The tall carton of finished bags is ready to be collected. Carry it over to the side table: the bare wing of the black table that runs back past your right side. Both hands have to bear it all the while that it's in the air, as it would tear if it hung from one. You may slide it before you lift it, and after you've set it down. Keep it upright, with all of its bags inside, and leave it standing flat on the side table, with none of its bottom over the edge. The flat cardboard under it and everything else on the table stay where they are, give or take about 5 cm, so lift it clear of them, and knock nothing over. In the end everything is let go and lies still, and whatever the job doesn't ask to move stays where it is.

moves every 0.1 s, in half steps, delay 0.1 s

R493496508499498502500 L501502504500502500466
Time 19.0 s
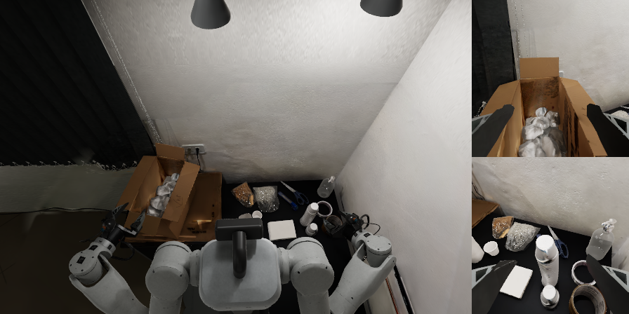C557 R598776355468559574593504537082e565755251 L396739353534525591594499466083e429752246

R485490514496494505500 L500504506502504501466
R467480532495488509500e558480501 L501508517501510503479e466478489
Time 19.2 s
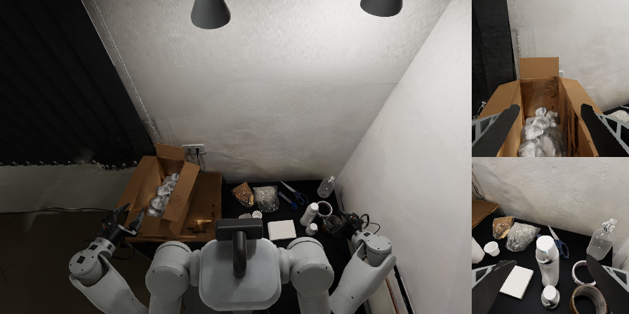C557 R596775356466560573592506538082e567754252 L396740354535525590593499464053e428751246

R454472547494482513500e579472508 L501512523501516504500e450472491
R435472553488476513500 L504522528498522508500
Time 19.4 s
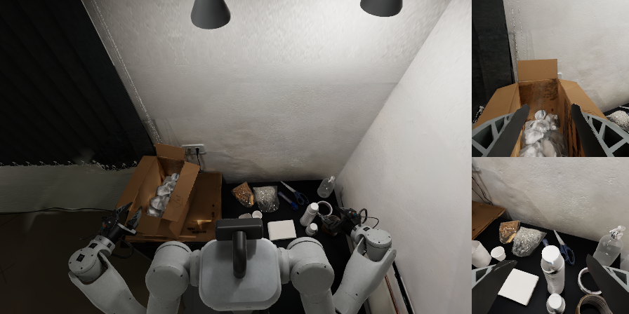C557 R592772361459559570589511544082e574753253 L396740356539525589591501460050e424749246

R427466561487474515500 L504522535500524508500
R412456569490472514500 L502522540499530510500
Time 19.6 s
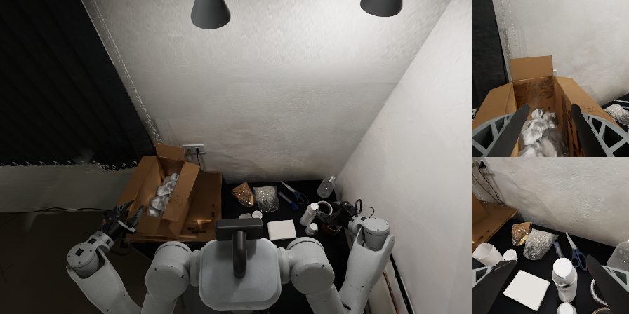C557 R584769367450560562584518551082e582751258 L396743359545526585588504452050e417748248

R405456571488470511500e593466577 L502522542498534514500e405452531
R396456566490470505500e590458580 L500522542495536517500e397436535
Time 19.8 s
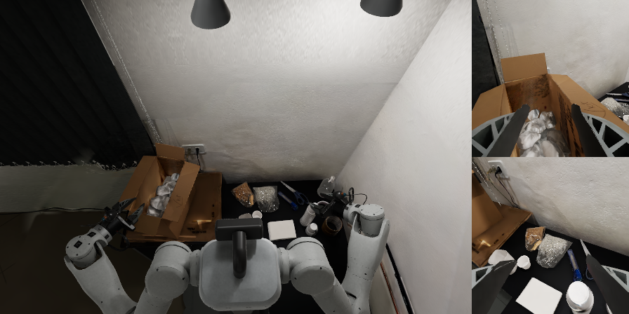C557 R575763374441559555578524558082e591748266 L396744364554527579581508442050e409744251

R398466558490470499500 L499530537490538520500
R391468554494472498500 L499528535490538520500
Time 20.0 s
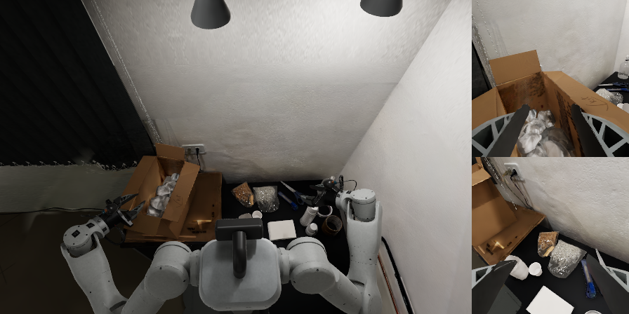C557 R564760380436562546572526565082e599745275 L396748367562534570572511431050e400738256

R392468552497474495500 L498522535491538522500e415422564
R388472545499476491500e555434592 L497520530490538524500e421406566
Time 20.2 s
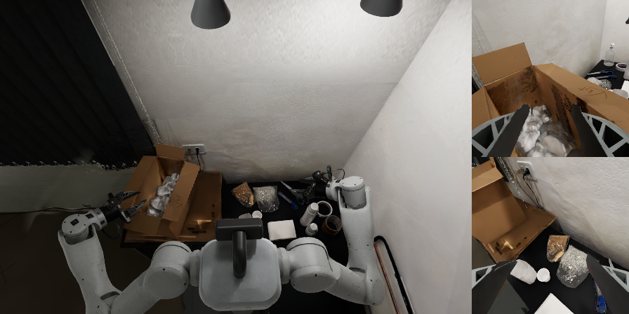C557 R553757385433563539566527570082e603742285 L396749371568540561561515422050e391731263

R389474541502476488500e563406593 L495526524485538527500
R390488531501478484500 L495526517483536526500
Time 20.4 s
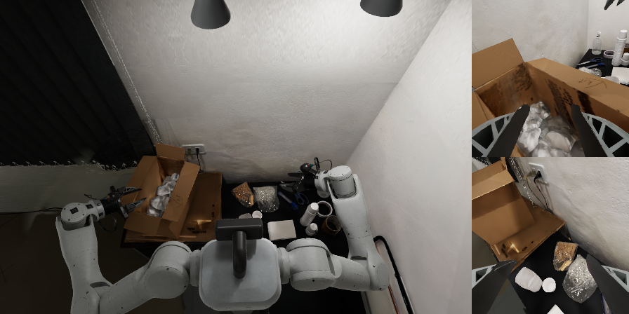C557 R545754389432564536562525574082e607737292 L396752372571547553552516416050e386724268

R389488528503480482500 L493518517486536525500
R385488527507480483500 L493514510488536526500e466390577
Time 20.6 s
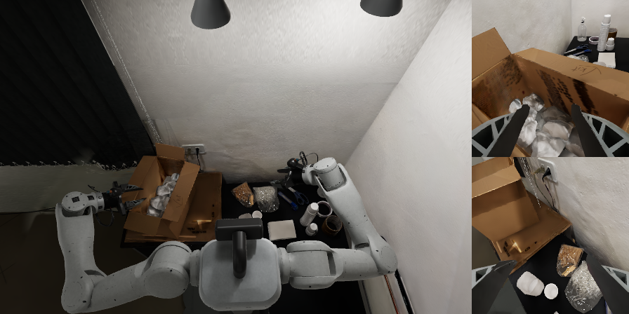C557 R530753393433568530557521579082e610728305 L396755374573557537536515408050e380714277

R385490525510480482500 L489514507487534527500e478382579
R381492526511482485500 L490522497483532528500
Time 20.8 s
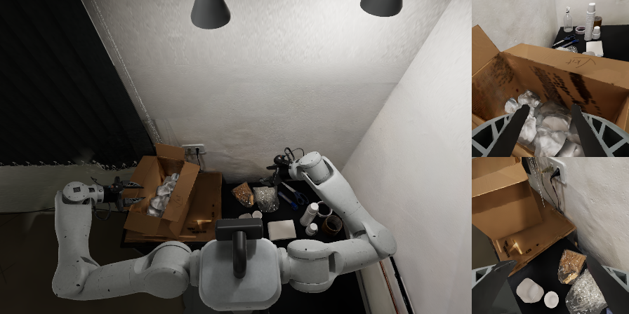C557 R518752395435571528553515584082e609723316 L395755375572564527522516404050e378703285

R383494527511482485500 L488524490481530528500
R379498525512482487500e440464607 L490518484483530526500
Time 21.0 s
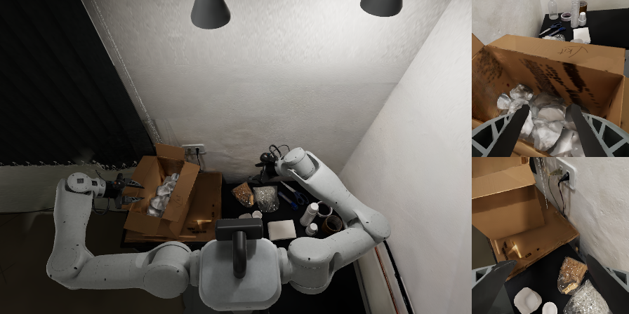C557 R509752397437573527549511586082e606720324 L394757375569570518514512402050e377696290

R378498529514484488500 L489514482486530525500
R373502530515484492500 L489512476487526521500
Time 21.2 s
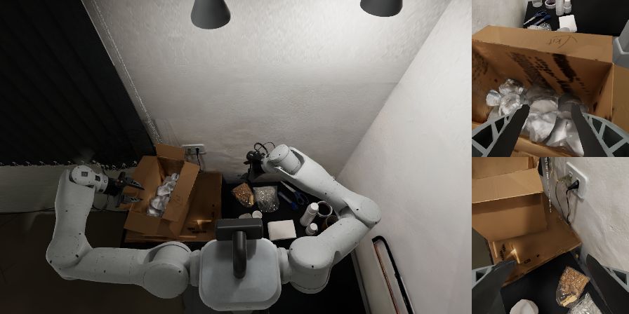C557 R494752401439574527543503590082e597717337 L393758373562578505499507400050e378690297

R371504531514486494500 L488510471487524521500e511460526
R374508534513488498500 L490508465488520517500e507468513
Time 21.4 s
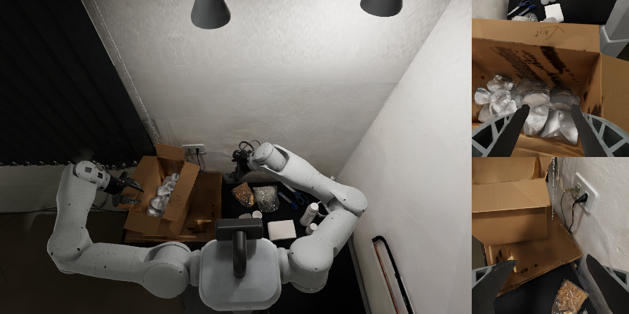C557 R480752404439574528538497592082e588717345 L392760369556582496490502400050e379686300

R376508535512486502500e410480560 L489498467493518517500
R386510538511488505500e416476549 L490498464494516513500
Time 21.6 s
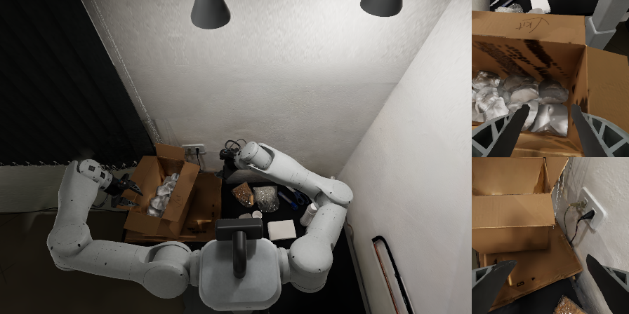C557 R470753406437573528535494594082e581717350 L391760367552585491486499401050e379684300

R393510542511488505500 L493496462495512509500e504470489
R404512539510490509500 L490494464496508507500
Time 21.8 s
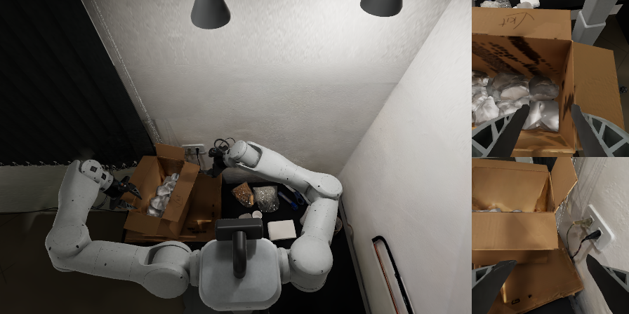C557 R458753410434570528531491595082e572715355 L390761363548586487481496402050e380682299

R413510538507492511500 L491492468498506506500
R431512533506492508500 L494494471501506504500
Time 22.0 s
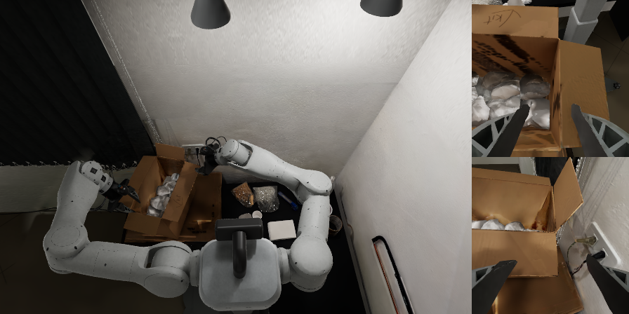C557 R448754414430566527527489596082e564715357 L389760359546587484478493403050e380680297

R441508530504494508500 L495494475e507472485
R463506524503496505500 L498494485e511462499
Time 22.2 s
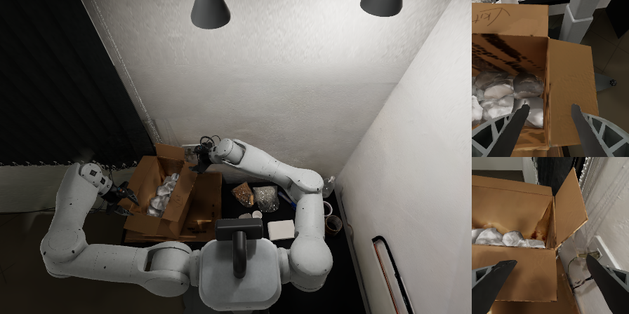C557 R440755417426562526524488596082e557715359 L389760355545588483476494403050e380678295

R477504514501498504500 L493494487
R493502510 L498498493
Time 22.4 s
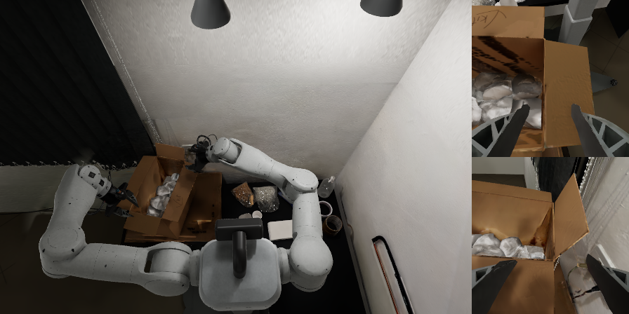C557 R437755419425561526524488596082e554715359 L388760354544588483476493403050e381675295

R497502501 Le504490508
Le504492508
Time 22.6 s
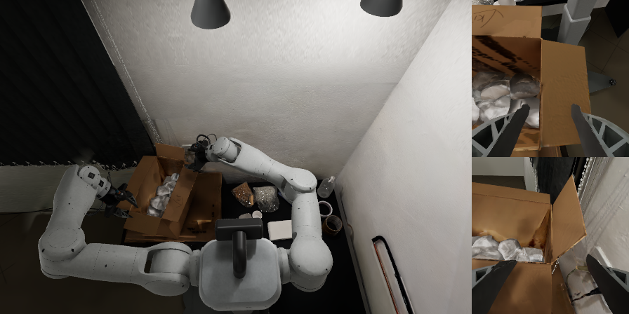C557 R437755419425561526524488596082e554715359 L388759354545588484476494403050e381674295

hold
hold
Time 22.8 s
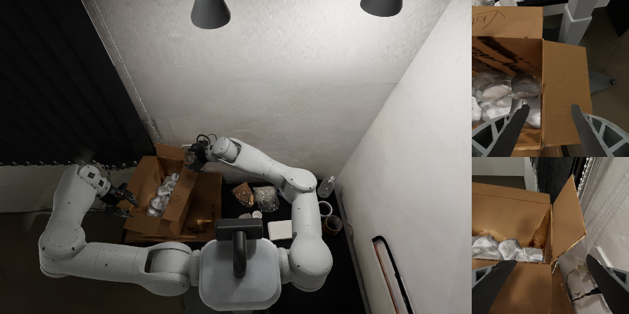C557 R437755419425561526524488596082e554715359 L388759354544588484476494403050e381673295

hold
R491508503500500500492 L500510500498500499491
R482514509500500500492 L501516503498500499491
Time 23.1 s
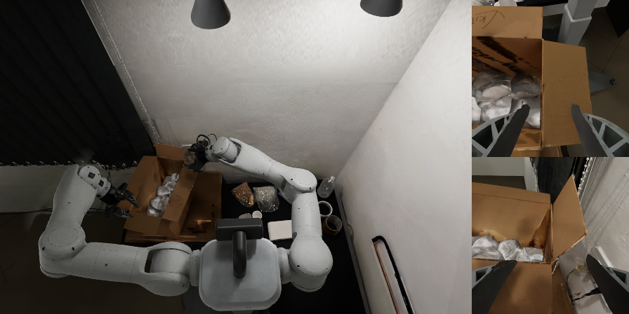C557 R436755419425561526524488596079e553715359 L388760354544588483476493403046e381674295

R471528514498500499495 L503530503500500500494e509486526
R462538520 L507540504e511482533
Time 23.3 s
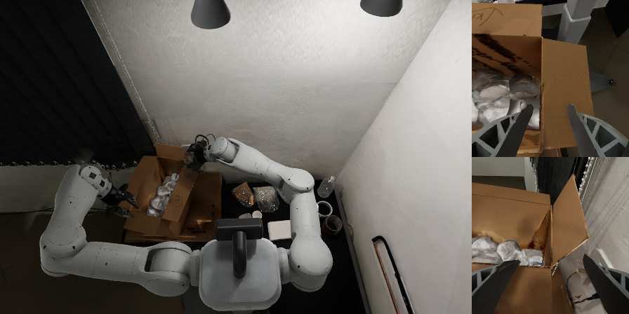C557 R433757421425561526524489596075e549715359 L389762355545588485476495403041e382673297

R456544522 L504546495
R456544522 L504548495
